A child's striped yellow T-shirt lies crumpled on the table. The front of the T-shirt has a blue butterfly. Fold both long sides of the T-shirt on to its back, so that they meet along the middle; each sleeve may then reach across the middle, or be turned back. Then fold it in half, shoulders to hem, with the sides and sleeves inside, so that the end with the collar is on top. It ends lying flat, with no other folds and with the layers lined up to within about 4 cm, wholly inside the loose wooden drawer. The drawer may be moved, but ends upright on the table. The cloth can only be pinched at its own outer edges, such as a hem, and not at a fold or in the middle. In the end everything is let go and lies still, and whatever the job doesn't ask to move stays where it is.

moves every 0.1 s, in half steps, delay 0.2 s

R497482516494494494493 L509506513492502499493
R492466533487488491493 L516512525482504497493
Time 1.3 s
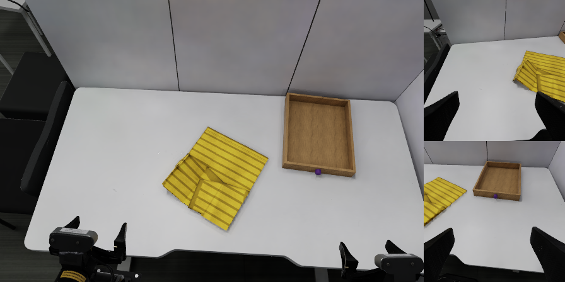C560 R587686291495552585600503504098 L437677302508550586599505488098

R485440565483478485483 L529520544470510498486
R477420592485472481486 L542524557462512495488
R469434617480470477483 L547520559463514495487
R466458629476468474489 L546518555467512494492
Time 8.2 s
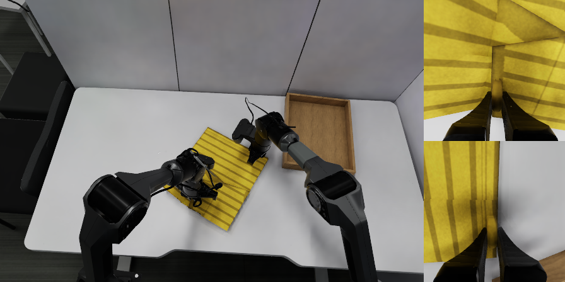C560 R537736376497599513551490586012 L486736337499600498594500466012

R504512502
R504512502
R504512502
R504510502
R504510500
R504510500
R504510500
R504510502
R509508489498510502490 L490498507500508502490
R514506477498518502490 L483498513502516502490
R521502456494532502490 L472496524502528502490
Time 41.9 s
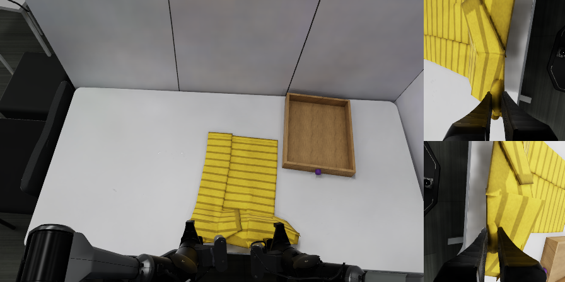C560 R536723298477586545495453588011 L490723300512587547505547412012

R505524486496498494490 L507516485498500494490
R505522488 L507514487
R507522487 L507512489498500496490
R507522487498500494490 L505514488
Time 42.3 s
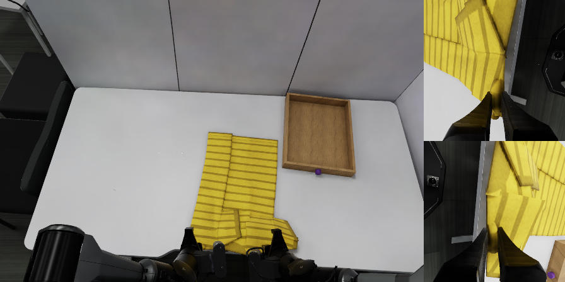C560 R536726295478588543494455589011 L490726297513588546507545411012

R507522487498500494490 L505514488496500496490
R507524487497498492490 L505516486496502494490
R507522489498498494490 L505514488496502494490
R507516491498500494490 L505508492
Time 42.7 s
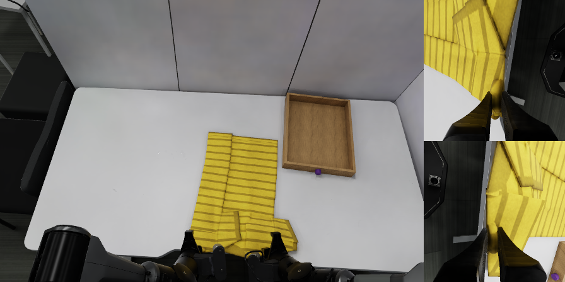C560 R536728293478588542493456589011 L490728295514588545508544411012

R508512495 L506504496
R508510497 L506502498
R508510497 L506502498
R508510497 L504502498
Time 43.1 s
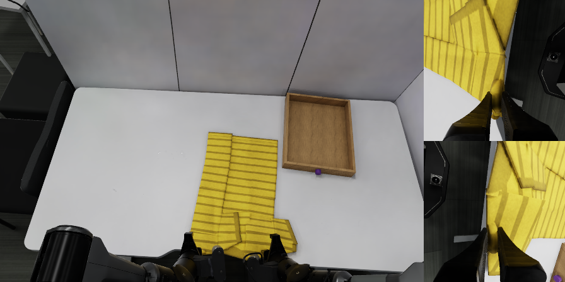C560 R536729293479588541492456590011 L490729295515589544508543410012

R508508497 L504502498
R508508497 L504502498
R508508497 L506500498
R508508497 L506502498
R508508497 L504500498
R508508497 L504500498
R508508497 L504500498
R508508497
R506508500
R506508500 L504500498
R506506500
R506506500
R506506500
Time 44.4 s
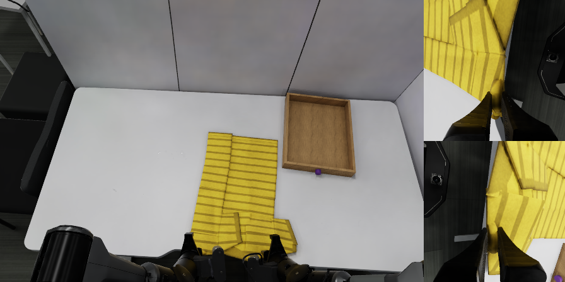C560 R536729293479589541492456590011 L490729295515589544508543410012

R506506500
R506506500
R506506500
R506504500
R506506500
R506504500
R504504500
R504504500
R504504500500500498517
R506504500500500498517
R504504500500500498513
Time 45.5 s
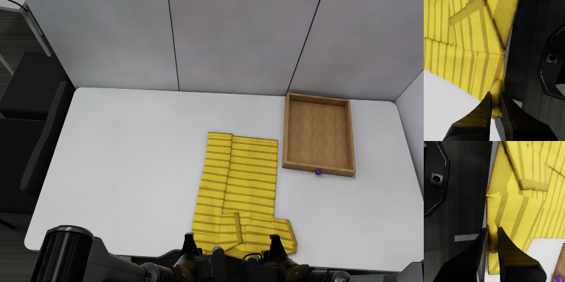C560 R536729293479589541492457590014 L490729294516589543508543410012

R506504500
R506504500
R504504500
R504504500
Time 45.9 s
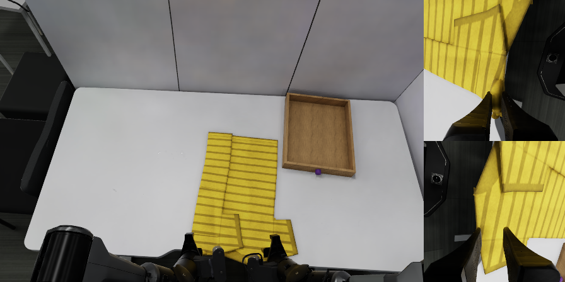C560 R536729292479589541492457590027 L490729294516589543508543410012

R506486494 L500500500500500500517
R507470487 L500500500500500500517
R517442493498506494500 L498482494502492500513
R529422508497514488500 L493464486502486498500
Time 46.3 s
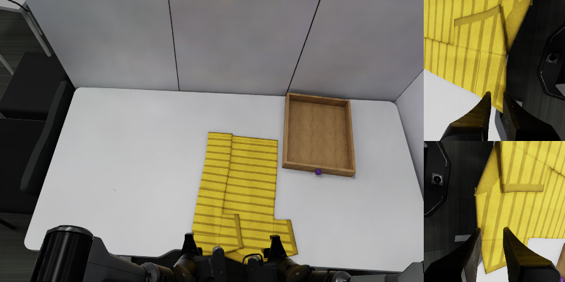C560 R536727291479589540492457590027 L490729294516589544508543410027

R544430545495522482506 L503432490499474492500
R556448578492528477506 L515410493497462484500
R568462599488530475505 L555414508493456483500
R572468603486530477500 L588426519489452483500
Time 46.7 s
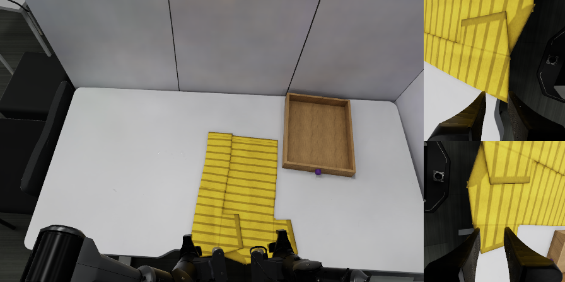C560 R541717297489591540499460592032 L491721293514588545519543411028

R583474594478528480500 L611446532485448481500
R593476585475528482500 L615460541481446483500
R600480575471526488506 L612474554479440482500
R603484566469526492506 L611480560476438480500
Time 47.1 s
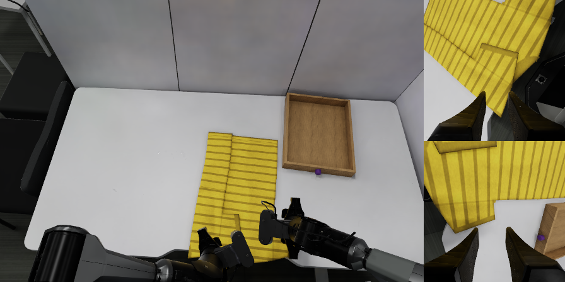C560 R555712315506595530515470594035 L511711298512590542550531419028

R609488558470524500505 L608496570474436478505
R610492554470522506500 L604506576474434476505
R614496545473518512500 L597522583474436476500
R615498539475516516500 L591532587474438478500
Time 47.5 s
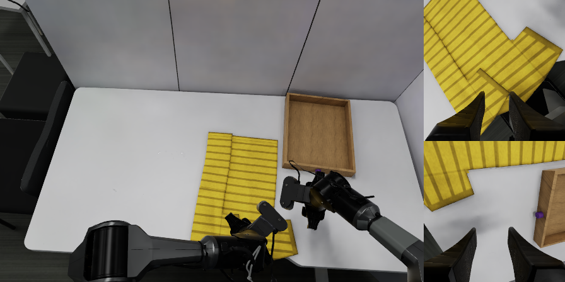C560 R571710325509598516528482594040 L528710308510593535575516436033

R617502533482514521500 L581540594476442478500
R616504527486512525500 L574544601478446478500
R596504519490508523500 L555558584481454483500
R575504510494504521500 L539570565479460490500
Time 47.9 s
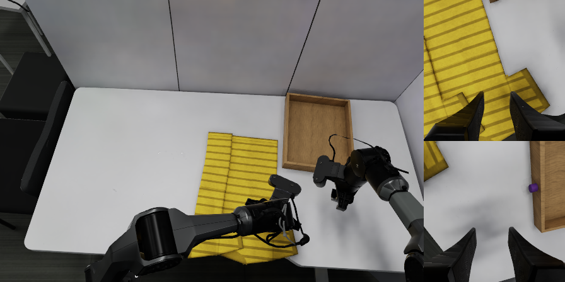C560 R591710333500600505540495592040 L543718323512595527593500462033

R540502503495502512500 L519562537478466498500
R516500499497500508500 L509548513476472502500
R502498498 L502520504482482501500
L502500502490490499500
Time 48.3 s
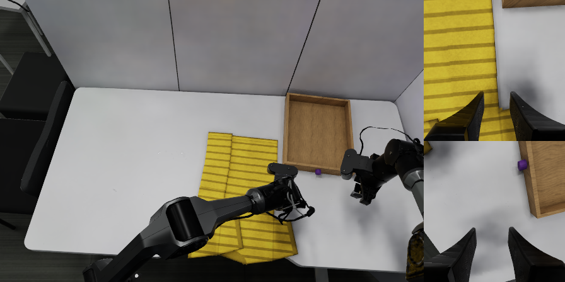C560 R601711334493600503542500591040 L547731331508598520598495482033

L502490504496494496500
L502488506498496496500
L500488506
L500488506
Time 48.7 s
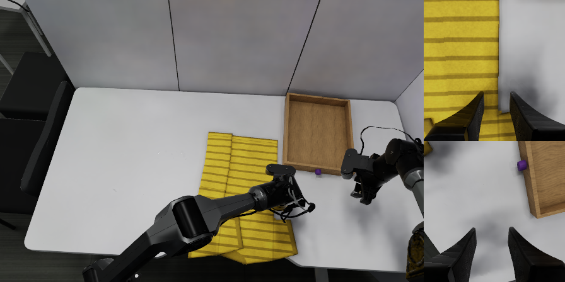C560 R601711334492600503542501591040 L547733331507598516599496485033

L500488506
L500488506
L500488504
L500488504
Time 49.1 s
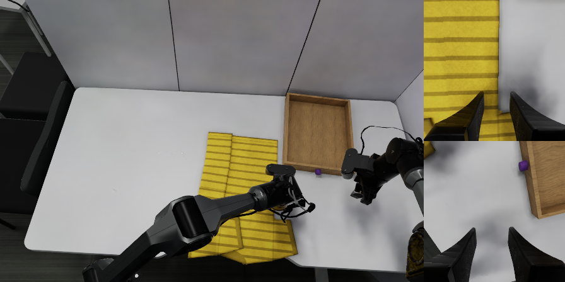C560 R601711334491600502542502591041 L547733331507598516599496485033

L500488506
L500488506
L500488506
L500498502
L498508500
L498508500
L498510502
L500510504498500498500
L502514504
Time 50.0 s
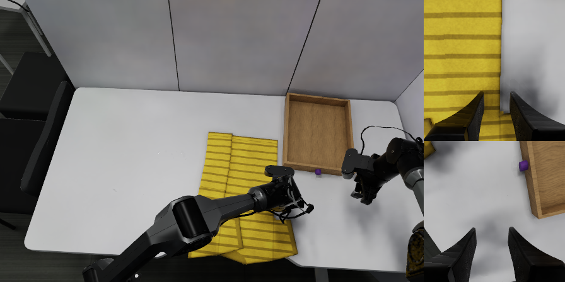C560 R601711334491600502542502591041 L546735330507598516599496485033

L500514504
L500512504
L500510504
L500506504
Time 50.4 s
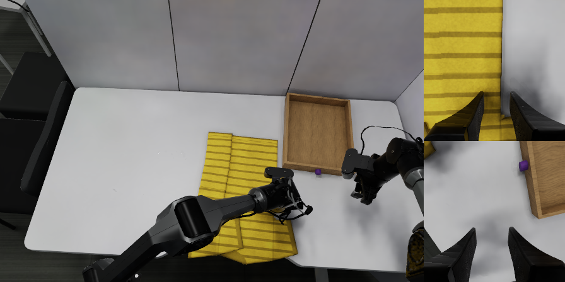C560 R601711334491600502542502591041 L546737330506599516599496485033

L500502506
L500498506500498496467
L500498506500498496467
L500498504498498498482
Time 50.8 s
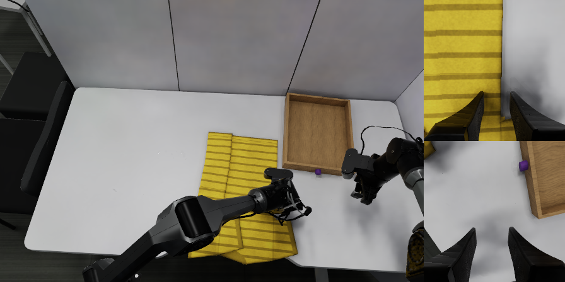C560 R601711334491600502542502591041 L547738330507599516599496485018

L498498504498498498489
L496498504498498498489
L496498504498498500489
L496498504
L496498504
L498498504
L498498504
L498498504
L498498504
L500498506
L500498506
L498498504
L500498504
L500498504
L498498504
L498498504
L498486504497498490490
L496476504497498482490
L490454505494500468490
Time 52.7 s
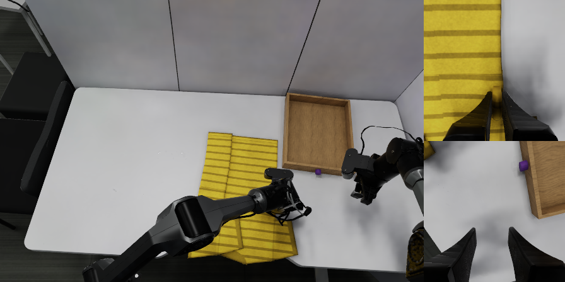C560 R601711334491600502542502591041 L546738330509598515599494485012

L487434509495500458490
L479410514495500454490
L473398514496500454490
L457400515497500458490
